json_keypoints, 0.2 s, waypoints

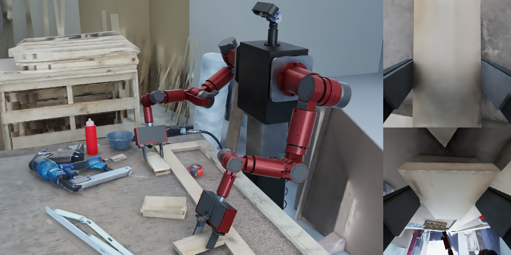R 506 -178 49, 1 45 -89, -100 -3 -3, 72. L 522 518 36, 41 8 -91, 17 -98 0, 74. Camera 990 1675 893, -32 -88 -34, -94 34 0
{"right": {"points": [504.5, -232.4, 155.8, 552.1, -176.7, 50.2, 460.1, -179.7, 47.2]}, "left": {"points": [472.0, 508.7, 144.8, 529.9, 471.6, 35.8, 513.6, 564.2, 36.1]}}

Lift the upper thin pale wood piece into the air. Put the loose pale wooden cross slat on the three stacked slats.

{"right": {"points": [505.1, -232.4, 168.9, 549.5, -176.7, 63.4, 464.8, -179.6, 60.3]}, "left": {"points": [472.7, 508.7, 158.6, 530.2, 475.0, 49.8, 515.2, 560.8, 50.1]}}
